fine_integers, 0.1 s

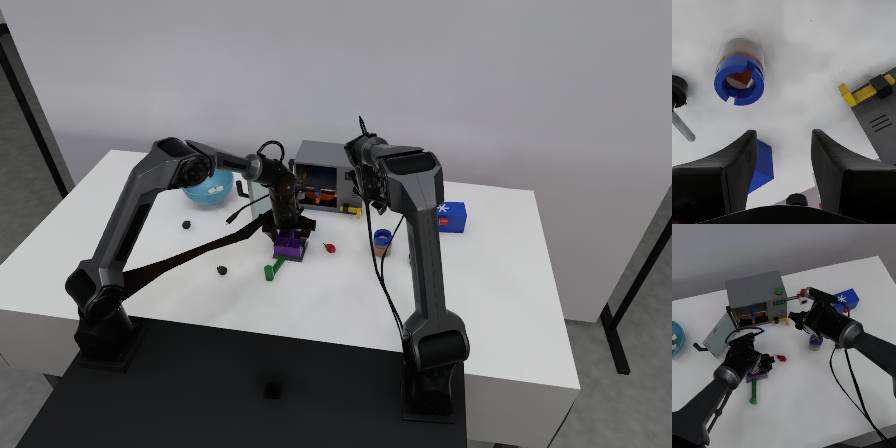R 454 -156 138, 35 -12 -93, 59 80 11, 38. L 397 53 39, 17 0 -99, 1 100 0, 69. Camera -498 -229 888, 75 13 -65, 18 -98 0
45422,-15625,13774,8850,26170,-63,3808,39743,5346,3907,97,29718,-46,6898

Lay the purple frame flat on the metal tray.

45418,-15619,13772,8846,26172,-63,3910,39795,5300,4024,126,29653,-200,6266
